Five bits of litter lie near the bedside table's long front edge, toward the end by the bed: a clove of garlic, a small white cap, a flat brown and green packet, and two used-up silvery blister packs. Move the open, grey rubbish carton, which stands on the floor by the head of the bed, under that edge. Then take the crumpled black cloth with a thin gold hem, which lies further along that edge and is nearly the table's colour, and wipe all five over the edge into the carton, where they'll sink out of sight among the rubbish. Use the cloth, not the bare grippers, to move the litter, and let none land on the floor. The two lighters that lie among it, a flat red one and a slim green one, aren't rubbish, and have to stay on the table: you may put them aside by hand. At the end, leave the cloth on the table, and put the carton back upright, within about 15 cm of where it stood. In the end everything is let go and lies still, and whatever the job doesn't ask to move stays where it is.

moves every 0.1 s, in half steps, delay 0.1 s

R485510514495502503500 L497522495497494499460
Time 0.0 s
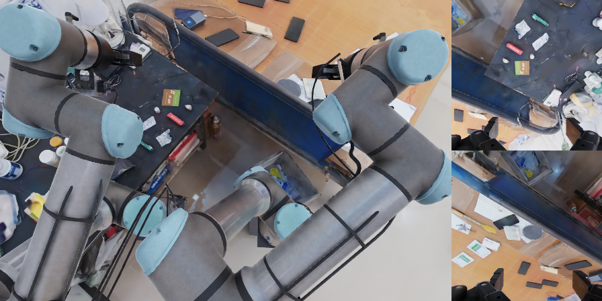C573 R574646348504587549400502506088 L434644355504587549400501507088

R469520526490504504500 L494542490493488497460
R441538553481508507500 L489582478487476494460
R417552574474510511500 L485614472483466492490
R394568595466514514500 L480646463478454490465
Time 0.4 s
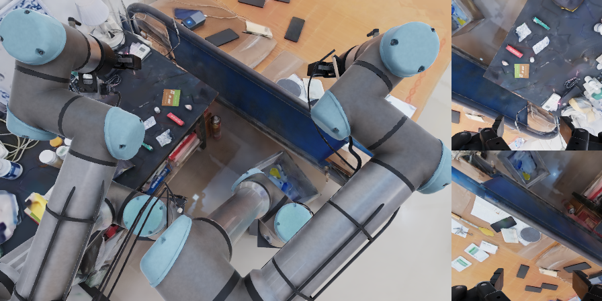C573 R570649352503590544400499508088 L433650354503589546400503500061

R376578611461516517500 L478670457475448490479
R365586620457518517500 L476684454471442487492
R356590625455518518500 L474692450471440487492
R353592627452518518500 L473696448468438487500
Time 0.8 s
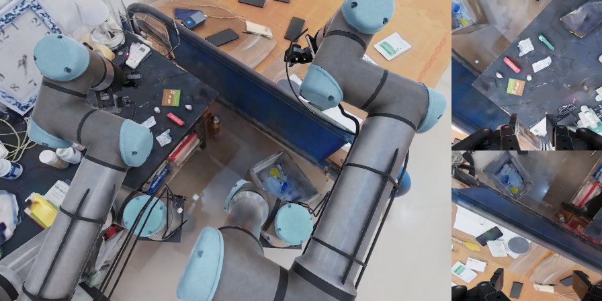C573 R555659365498596528401493515088 L430670349498593536403506478040

R352594626452518518500 L473698448468436487500
R357590623455518518500 L473700448468436487500
R363588617457516517500 L475700447468436487500
R385574599464514515500 L475700447468436487500
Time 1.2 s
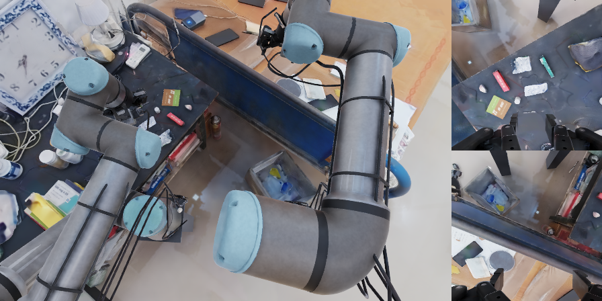C573 R538669380492599510403490524088 L427694343496597523412507453040

R404562580470512512500 L474700446468436487500
R435542554479508508500 L476690449471440487500
R458526535487506506500 L477682451471442487500
R476514519492502502500 L481654458477452489500
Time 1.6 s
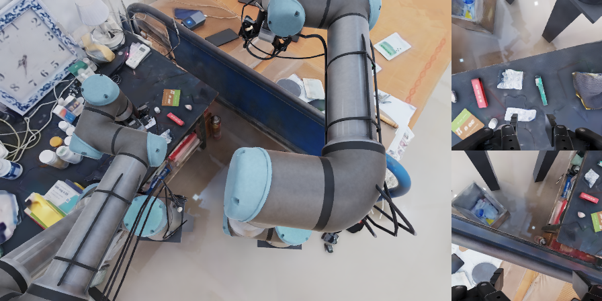C573 R527676389487599498405488530088 L424718337497600509428504431040

R487506510 L484628463480460491500
R493502504 L489588474487474494500
R497502502 L492554484491484496500
L496530490495490499500
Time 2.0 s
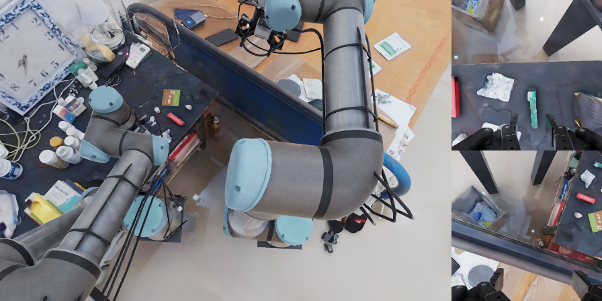C573 R526677390487599497405488530088 L422732333500600501439501421040

L497514495
L499508498
hold
hold
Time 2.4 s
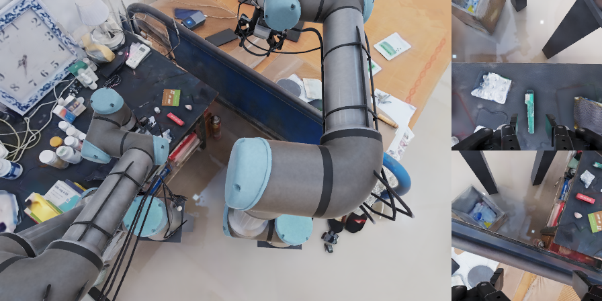C573 R526677391487599496405488530088 L422734332500600500441500419040

hold
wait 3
L497518502
L493540504
L490568504500498500500
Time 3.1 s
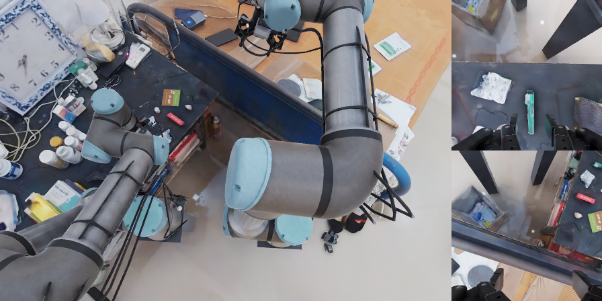C573 R526677390487599497405488530088 L422735333500600500441500419040

L489592505
L492588502
L494578501
L497554499
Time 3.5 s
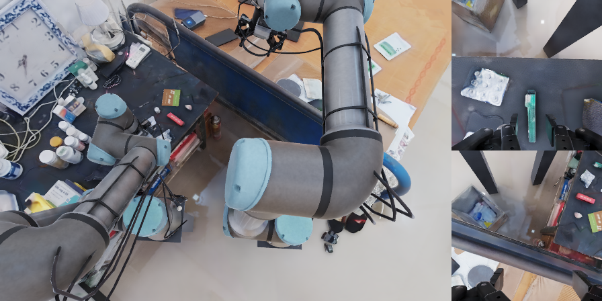C573 R526677390487599497405488530088 L421745333500600500442500419040

L497532499
L500518500
L500508500
hold
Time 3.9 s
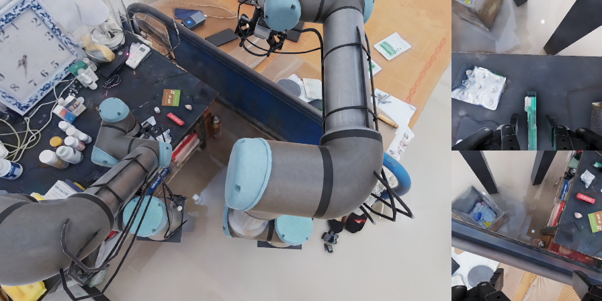C573 R526677390487599497405488530088 L421749333500600500442500418040

hold
hold
hold
L500500500500500500460
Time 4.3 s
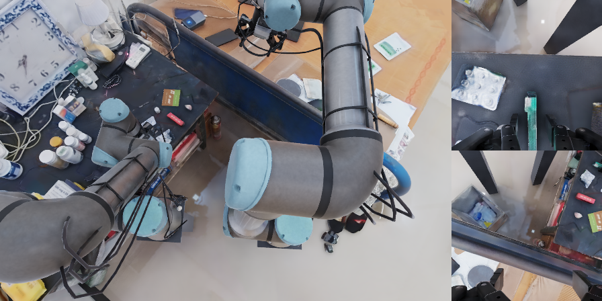C573 R526677390487599497405488530088 L421749333500600500442500418040

L500500500500500500460
L500500500500500500460
hold
L500500500500500500473
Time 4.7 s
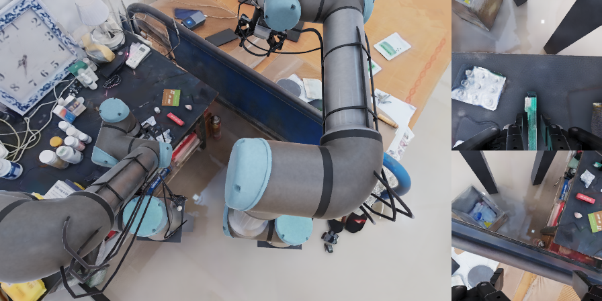C573 R526677390487599497405488530088 L421749333500600500442500418013

L500500500500500500487
L500500500500500500489
L500500500500500500489
L500500500500500500489
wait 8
L500480500
L500458500
L485430521500516500490
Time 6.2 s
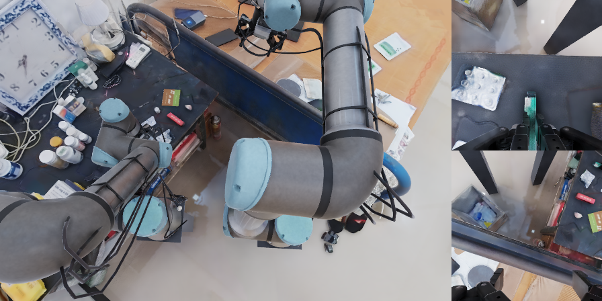C573 R526677390487599497405488530088 L421748333500600499442499418011

L471408541502532499490
L447424570502556499490
L429444595502578499490
L415468610500594500490
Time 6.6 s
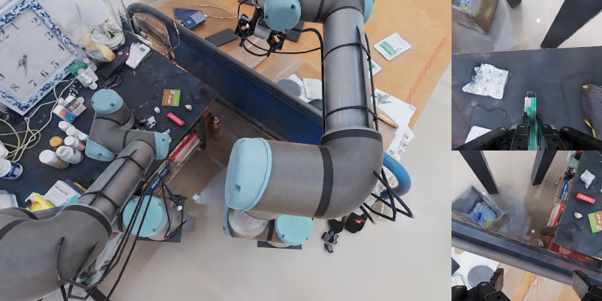C573 R526677390487599497405488530088 L417739339500600500430500429011

L409486619500602500490
L405494621500608500490
L405500624500610500490
L405502624500610500490
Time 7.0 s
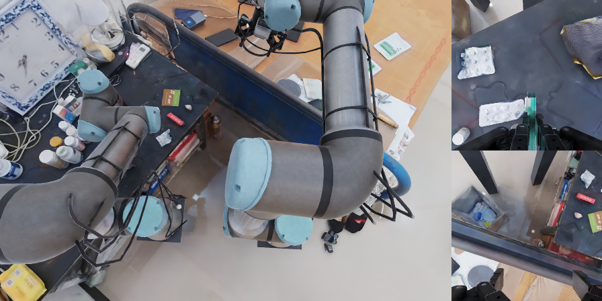C573 R526677390487599497405488530088 L406737353500600500406500465011

L405502624500612500490
L405504624500612500490
L405504624500612500490
L401508626500610500490
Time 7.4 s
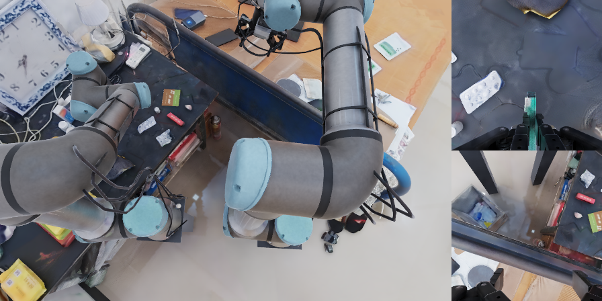C573 R526677390487599497405488530088 L395738368500600500401500511011

L399512627500610500490
L416538605500588500490
L435564582500568500490
L457572552500544500490
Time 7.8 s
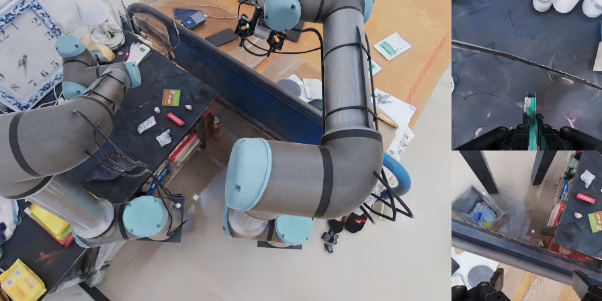C573 R526677390487599497405488530088 L384740382500600499414501551011

L474570530500526500490
L484552517500514500490
L491534508500506500490
L496518505
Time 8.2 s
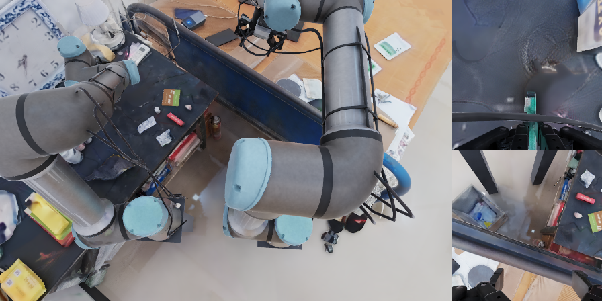C573 R526677390487599497405488530088 L382748385500600499420501560011

L498508504
L498504501
L498502501
hold
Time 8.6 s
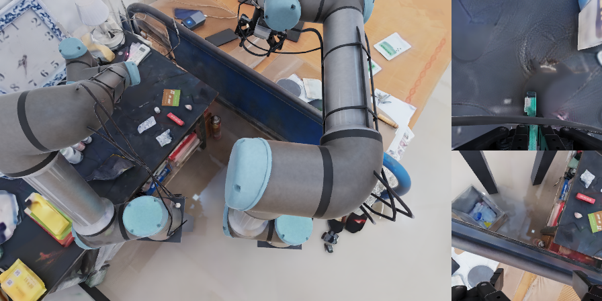C573 R526677390487599497405488530088 L381749385500600499420501560011

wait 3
L500498500500500500537
L500498500500500500537
L500498500500500500537
L500498500500500500537
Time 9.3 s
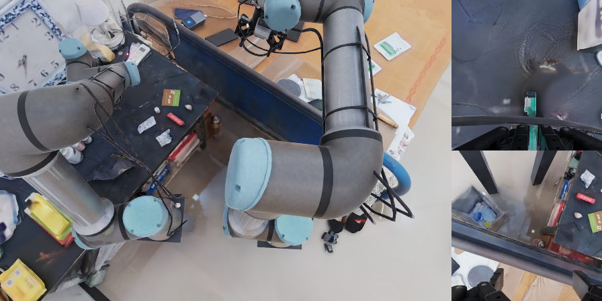C573 R526677390487599497405488530088 L381749385500600499420501560021

L500500500500500500527
L500500500500500500513
hold
hold
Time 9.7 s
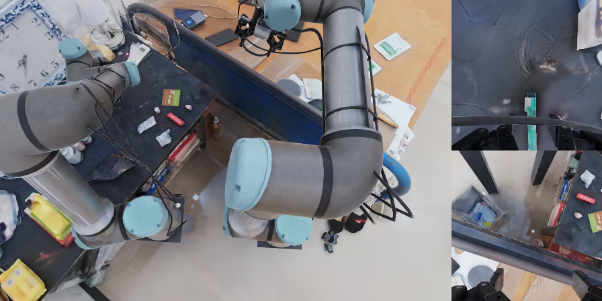C573 R526677390487599497405488530088 L381749385500600499420501560048

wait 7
L500478500
L500458500
L522424494500488500500
L541398487500476500500
L582412473500450500500
L618434463500428500500
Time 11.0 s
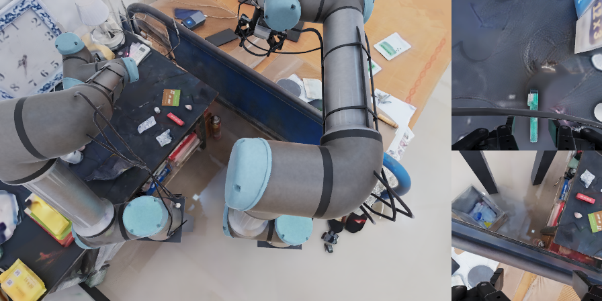C573 R526677390487599497405488530088 L383742385500600500417500556048

L644462452500410500500
L659480445500398500500
L662492443500392500500
L665496444500390500500
